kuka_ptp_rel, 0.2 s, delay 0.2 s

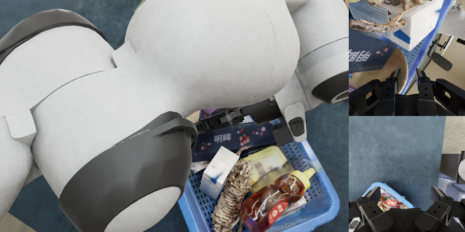R joints 1 -40 -1 -153 -1 113 44, 335 -252 315, 0 -1 -100, -100 -3 0, 85. L joints -25 53 -5 -75 21 66 31, 462 93 115, -61 66 -44, -61 -4 79, 26. Camera 175 -29 782, 39 23 -89, 51 -86 0

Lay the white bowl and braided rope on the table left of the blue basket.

L: PTP_REL {A1 -0.05, A2 0.00, A3 0.12, A4 -0.05, A5 -0.01, A6 0.04, A7 0.10}
